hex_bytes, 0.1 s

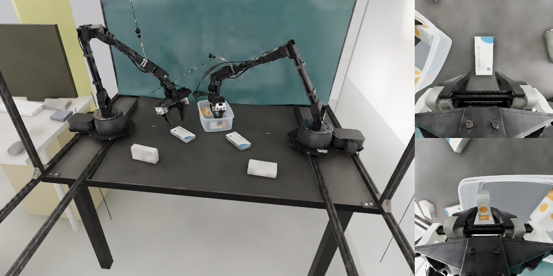R 52 626 1089, 4 93 -36, -17 36 92, 31. L -141 605 1051, 24 94 -24, -72 0 -69, 62. Camera 665, 0 55 83, 100 0 0

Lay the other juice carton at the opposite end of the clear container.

80480E7637EA7FE7F7801800800800800800800000
